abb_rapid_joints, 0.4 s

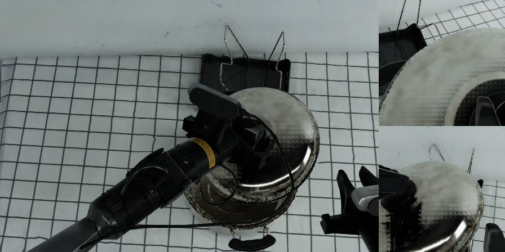R joints 13 38 -47 -2 38 6, 240 -248 341, 88 17 -44, 16 -99 -6, 26. L joints -51 101 -90 8 27 -28, 347 -108 279, 56 -61 -57, -57 -78 28, 36. Camera 15 -9 1085, 38 0 -92, -1 -100 0
T_ROB_R: MoveAbsJ [13.3,38.3,-47.0,-1.5,38.1,5.9], vmax, fine, tool0;
T_ROB_R: g_MoveTo 25.9;
T_ROB_L: MoveAbsJ [-50.9,100.6,-90.4,7.6,27.1,-28.3], vmax, fine, tool0;
T_ROB_L: g_MoveTo 35.8;

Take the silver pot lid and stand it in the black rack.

T_ROB_R: MoveAbsJ [14.9,43.1,-51.4,-1.4,39.0,7.7], vmax, fine, tool0;
T_ROB_R: g_MoveTo 24.6;
T_ROB_L: MoveAbsJ [-46.9,98.6,-84.3,-7.0,12.5,-30.8], vmax, fine, tool0;
T_ROB_L: g_MoveTo 0.0;
